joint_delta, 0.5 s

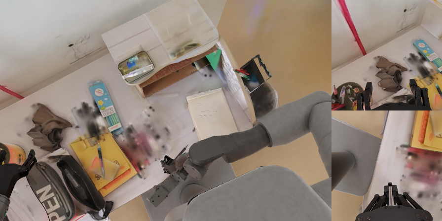R joints 36 23 -90 -116 -25 60 54, 166 74 69, 3 34 -94, 88 44 19, 6. L joints 29 32 -46 -112 -13 38 -59, 360 444 221, 76 -28 -59, -36 -93 -1, 72. Camera 173 77 1058, 18 -7 -98, -37 -93 0

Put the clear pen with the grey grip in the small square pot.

R331725670359540383353494
